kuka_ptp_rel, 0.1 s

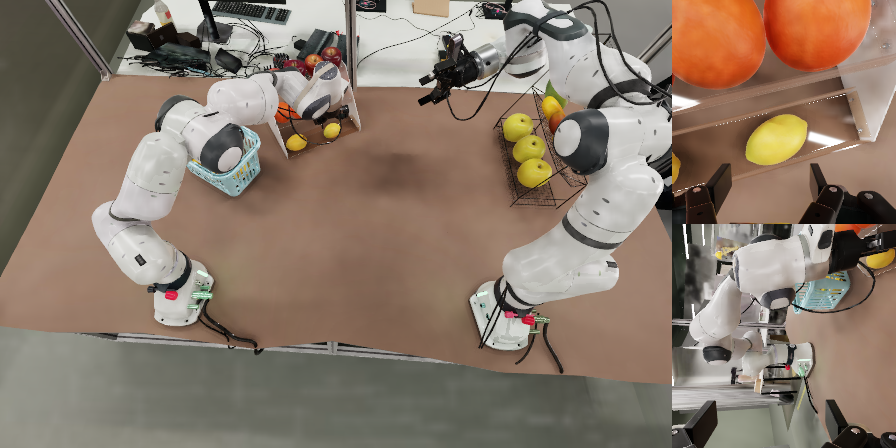R joints 1 18 5 -99 68 82 -35, 511 -202 407, -41 87 -25, 18 -20 -96, 89. L joints -43 46 6 -81 9 140 -61, 653 78 107, 30 -1 -95, 27 -96 9, 71. Camera -286 2 1112, 44 2 -90, 7 -100 1

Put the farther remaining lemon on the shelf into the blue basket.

R: GRIP(89.3)
L: PTP_REL {A1 0.08, A2 0.31, A3 -0.01, A4 0.06, A5 -0.03, A6 0.45, A7 0.00}
L: GRIP(70.3)
